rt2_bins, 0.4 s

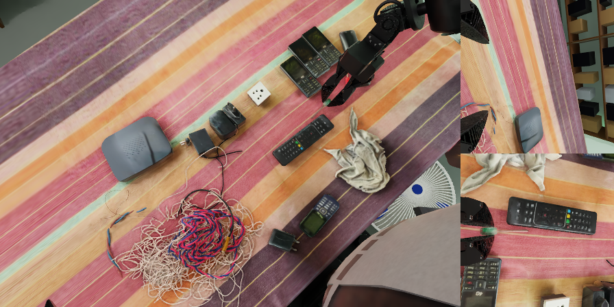R 314 -301 30, -3 40 -92, 100 7 0, 11. L 371 454 219, 74 -29 -60, -38 -93 -1, 92. Camera 233 114 771, 19 -16 -97, -66 -75 0

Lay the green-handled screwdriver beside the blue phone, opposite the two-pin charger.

0 128 128 143 128 128 128 255 128 128 128 128 128 128 0
